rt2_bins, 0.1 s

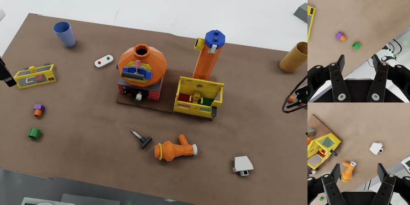R 399 -329 300, 7 24 -97, -74 -64 -22, 75. L 385 482 278, -21 -8 -97, -59 -78 19, 62. Camera 140 4 763, 45 8 -89, 19 -98 1

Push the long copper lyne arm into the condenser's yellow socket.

0 128 128 128 128 128 128 36 127 130 118 131 134 135 75
